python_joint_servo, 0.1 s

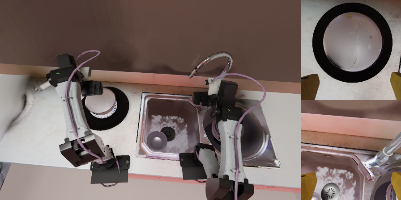R joints -12 47 52 -46 -12 -9, 260 -253 448, 77 5 -64, 5 -100 -2, 86. L joints 19 78 91 -80 9 13, 274 300 477, 41 -2 -91, 7 -100 5, 80. Camera -163 36 1095, 52 -3 -85, -4 -100 1
right.servo_j([-0.216, 0.825, 0.910, -0.795, -0.214, -0.159])
right.gripper.move(0.086)
left.servo_j([0.333, 1.360, 1.582, -1.397, 0.149, 0.228])
left.gripper.move(0.080)

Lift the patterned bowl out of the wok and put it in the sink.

right.servo_j([0.001, 0.719, 0.708, -0.717, -0.081, -0.093])
right.gripper.move(0.076)
left.servo_j([0.470, 1.394, 1.459, -1.278, 0.273, 0.366])
left.gripper.move(0.065)
